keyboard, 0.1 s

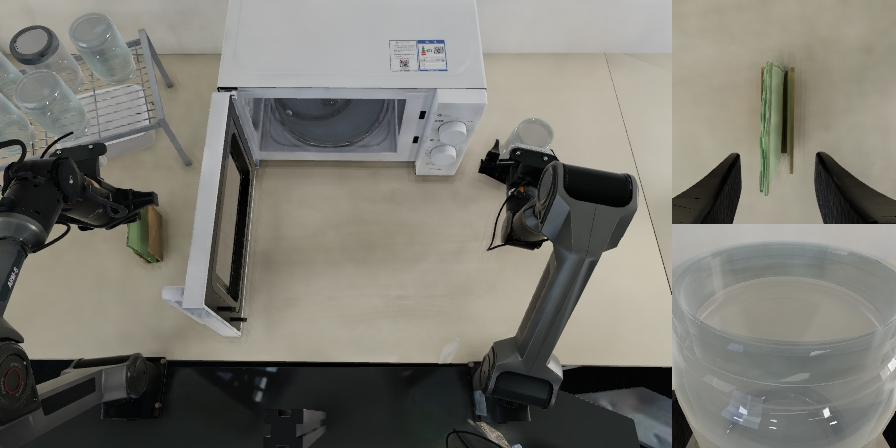R 365 832 496, 25 32 91, 97 -2 -25, 99. L -373 716 309, -4 98 20, 99 0 17, 40. Camera 866, -2 93 38, 100 2 0

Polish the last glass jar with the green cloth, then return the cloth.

R> a2 r7 s9 k4 j1 L> x1
